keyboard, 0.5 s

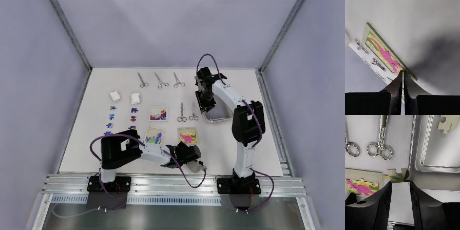R 166 854 545, -7 98 19, 97 2 24, 27. L 55 928 380, 34 74 58, -58 65 -49, 0. Camera 942, 0 86 52, 100 0 0

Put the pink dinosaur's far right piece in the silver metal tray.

R> d38 f3 w46 k1 e41 j6 x11 L> f1
